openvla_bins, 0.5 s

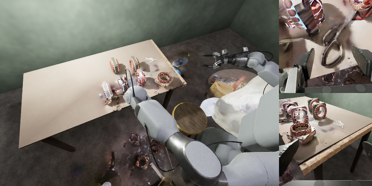R 451 -232 929, -92 -7 37, 27 -81 52, 100. L -51 10 897, -12 2 99, 98 -16 12, 60. Camera 825, 0 -54 -84

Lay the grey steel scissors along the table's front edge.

128 128 128 128 128 128 255 124 130 166 127 124 122 139
